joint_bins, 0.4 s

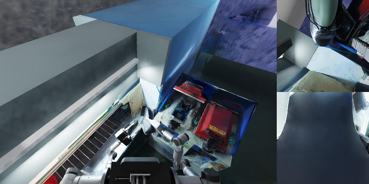R joints 128 -98 -96 -120 21 98 58, 451 -92 344, 74 51 -44, -14 -53 -84, 84. L joints -74 -122 91 -95 93 -62 0, 424 32 281, 57 -75 33, -16 -49 -85, 92. Camera -52 8 1267, 68 0 -73, 0 -100 0

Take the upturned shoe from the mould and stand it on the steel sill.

128 128 128 128 128 128 128 120 138 130 157 129 118 146 142 255
